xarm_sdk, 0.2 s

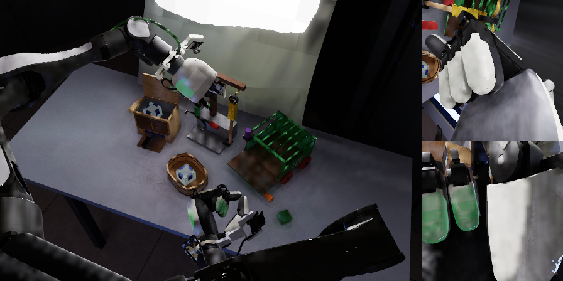R 296 -104 136, 86 -40 -31, -42 -91 0, 0, tips 31 84 72, 35 62 76, 26 77 6, 42 73 -5, 58 70 -17. L 504 111 190, 11 12 -99, -16 -98 -13, 38, tips 18 -101 74, 21 -41 88, 10 -74 11, 26 -74 1, 43 -74 -10. Camera -126 -221 880, 57 27 -77, 41 -91 0
right.set_servo_cartesian([295.9, -103.7, 136.5, 180.0, -71.9, -24.7])
right.set_gripper_position(0)
right.move_thumb(30.6, 84.2, 72.2)
right.move_index(34.7, 62.5, 75.5)
right.move_middle(25.8, 76.7, 6.3)
right.move_ring(42.5, 73.1, -5.3)
right.move_little(58.1, 70.4, -16.9)
left.set_servo_cartesian([503.9, 111.3, 189.7, -172.3, -5.0, -10.0])
left.set_gripper_position(344)
left.move_thumb(17.8, -100.7, 73.6)
left.move_index(20.8, -40.7, 87.9)
left.move_middle(10.5, -73.8, 10.9)
left.move_ring(26.4, -73.9, 0.9)
left.move_little(42.7, -73.7, -9.7)

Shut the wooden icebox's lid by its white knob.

right.set_servo_cartesian([294.8, -104.9, 133.6, 180.2, -72.1, -24.8])
left.set_servo_cartesian([495.8, 137.3, 216.0, -174.8, -9.3, -8.9])
left.set_gripper_position(406)
left.move_thumb(17.8, -100.4, 73.5)
left.move_index(20.8, -41.4, 87.6)
